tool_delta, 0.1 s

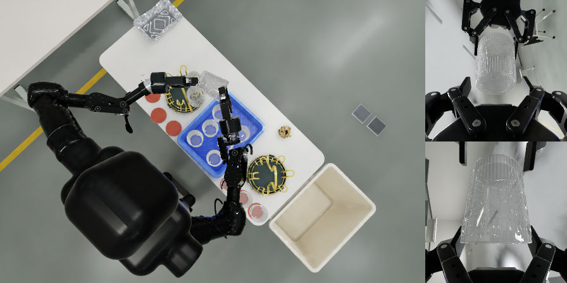R 36 928 317, -21 -36 91, -12 -91 -39, 80. L -46 929 335, 100 -5 1, 5 96 27, 81. Camera 1388, 0 99 13, 100 0 0

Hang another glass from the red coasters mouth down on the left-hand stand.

R500500500500500500480 L499498509500500500501
